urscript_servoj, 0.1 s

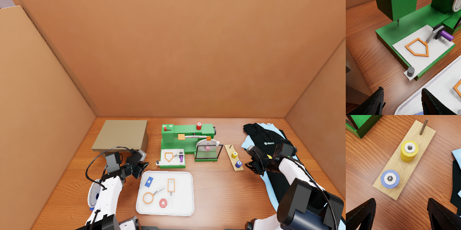R joints -30 93 56 -36 -30 -64, 329 -348 108, 50 29 -82, 61 -79 9, 57. L joints 22 70 35 -20 45 45, 301 244 150, 65 -50 -57, -61 -79 0, 42. Camera -41 52 863, 70 5 -71, 3 -100 -3
servoj([-0.5160, 1.6160, 0.9861, -0.6255, -0.5194, -1.1252]) # right
rq_move(96) # right
servoj([0.3822, 1.2184, 0.6166, -0.3534, 0.7792, 0.7805]) # left
rq_move(137) # left

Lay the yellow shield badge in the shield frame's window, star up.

servoj([-0.6098, 1.7536, 1.1499, -0.7434, -0.6069, -1.3321]) # right
rq_move(93) # right
rq_move(138) # left
